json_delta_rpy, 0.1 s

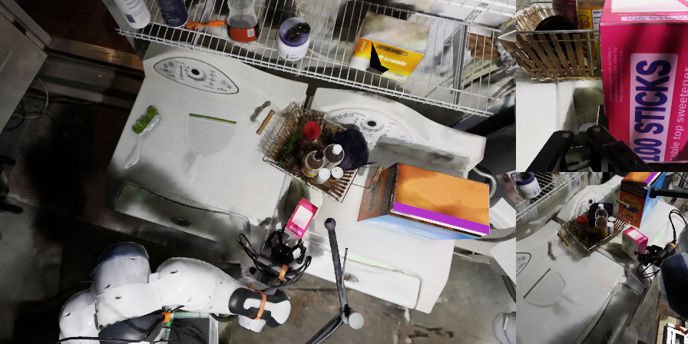R 298 -534 87, 86 -46 -23, -47 -88 -1, 58. Camera 259 -409 1210, 22 0 -98, -1 -100 0

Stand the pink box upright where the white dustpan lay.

{"arm": {"position": {"x": 18.0, "y": 17.4, "z": -2.2}, "rotation": {"roll": -0.1, "pitch": 0.1, "yaw": 1.2}, "grip": 0.22}}
